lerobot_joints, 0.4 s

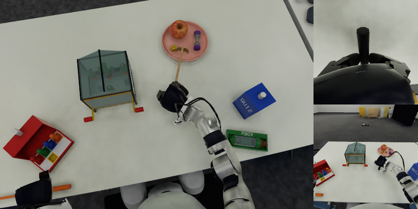R joints -35 -19 26 43 -104 -22 -20, 431 -98 37, 49 -20 -85, 40 92 1, 16, tips -19 72 129, -17 92 122, -47 35 52. L joints 28 29 44 -24 64 -29 -37, 177 361 75, 2 23 -97, 100 -5 1, 34, tips 21 63 132, 18 100 130, 49 36 55. Camera 181 6 755, 30 -5 -95, -18 -98 0
{"right_j1.pos": -34.8, "right_j2.pos": -18.6, "right_j3.pos": 25.5, "right_j4.pos": 43.0, "right_j5.pos": -104.5, "right_j6.pos": -22.5, "right_j7.pos": -20.1, "right_grip.pos": 17, "right_thumb_x.pos": -18.8, "right_thumb_y.pos": 71.6, "right_thumb_z.pos": 128.9, "right_index_x.pos": -17.4, "right_index_y.pos": 92.1, "right_index_z.pos": 121.6, "right_middle_x.pos": -47.4, "right_middle_y.pos": 34.8, "right_middle_z.pos": 52.2, "left_j1.pos": 28.4, "left_j2.pos": 28.9, "left_j3.pos": 43.5, "left_j4.pos": -23.8, "left_j5.pos": 64.4, "left_j6.pos": -29.0, "left_j7.pos": -37.5, "left_grip.pos": 35, "left_thumb_x.pos": 20.9, "left_thumb_y.pos": 62.7, "left_thumb_z.pos": 132.4, "left_index_x.pos": 17.8, "left_index_y.pos": 99.6, "left_index_z.pos": 130.3, "left_middle_x.pos": 49.1, "left_middle_y.pos": 36.2, "left_middle_z.pos": 55.3}

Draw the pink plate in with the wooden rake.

{"right_j1.pos": -33.4, "right_j2.pos": -22.2, "right_j3.pos": 35.9, "right_j4.pos": 42.1, "right_j5.pos": -96.1, "right_j6.pos": -17.5, "right_j7.pos": -21.3, "right_grip.pos": 0, "right_thumb_x.pos": -18.8, "right_thumb_y.pos": 71.8, "right_thumb_z.pos": 128.9, "right_index_x.pos": -17.5, "right_index_y.pos": 92.6, "right_index_z.pos": 121.8, "right_middle_x.pos": -47.4, "right_middle_y.pos": 34.8, "right_middle_z.pos": 52.2, "left_j1.pos": 28.4, "left_j2.pos": 28.9, "left_j3.pos": 43.5, "left_j4.pos": -23.8, "left_j5.pos": 64.4, "left_j6.pos": -29.0, "left_j7.pos": -37.5, "left_grip.pos": 42, "left_thumb_x.pos": 20.9, "left_thumb_y.pos": 62.9, "left_thumb_z.pos": 132.4, "left_index_x.pos": 17.6, "left_index_y.pos": 99.0, "left_index_z.pos": 130.2, "left_middle_x.pos": 49.1, "left_middle_y.pos": 36.2, "left_middle_z.pos": 55.2}
